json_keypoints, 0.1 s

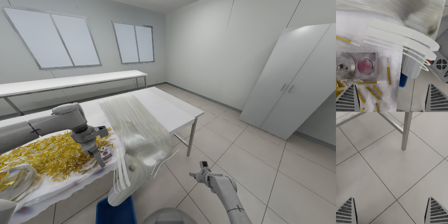R 444 -223 -203, 50 1 -87, -1 -100 -2, 119. L 403 437 80, 0 0 -100, -71 -70 0, 119. Base. Camera 57 24 644, 84 -1 -54, 0 -100 1
{"right": {"points": [383.5, -224.4, -99.1, 444.4, -153.4, -201.5, 442.8, -292.7, -204.3]}, "left": {"points": [403.8, 437.0, 199.8, 353.9, 388.1, 80.0, 452.9, 485.7, 79.6]}, "base": [0.0, 0.0, 0.000]}

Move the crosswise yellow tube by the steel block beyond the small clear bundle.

{"right": {"points": [383.3, -224.4, -99.2, 444.2, -153.4, -201.7, 442.6, -292.6, -204.5]}, "left": {"points": [404.4, 435.3, 198.5, 370.9, 401.5, 78.9, 437.0, 467.6, 78.2]}}
